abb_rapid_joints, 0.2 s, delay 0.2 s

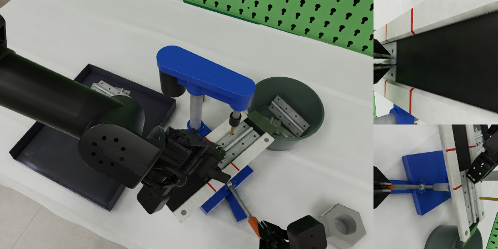R joints 12 -45 11 -123 -23 42 28, 409 -181 120, 49 59 -64, 77 -64 0, 0. L joints -88 25 -115 -101 -58 -7 -49, 504 -28 171, 60 -25 -76, 38 92 0, 7. Camera 216 -96 772, 46 23 -86, 45 -89 0
T_ROB_R: MoveAbsJ [11.5,-44.7,11.1,-122.9,-23.0,41.7,27.7], vmax, fine, tool0;
T_ROB_R: g_MoveTo 0.0;
T_ROB_L: MoveAbsJ [-88.0,24.6,-115.3,-100.7,-58.0,-7.3,-48.9], vmax, fine, tool0;
T_ROB_L: g_MoveTo 7.3;

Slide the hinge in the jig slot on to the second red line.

T_ROB_L: MoveAbsJ [-88.0,22.6,-115.1,-96.9,-57.4,-8.3,-47.3], vmax, fine, tool0;
T_ROB_L: g_MoveTo 0.0;
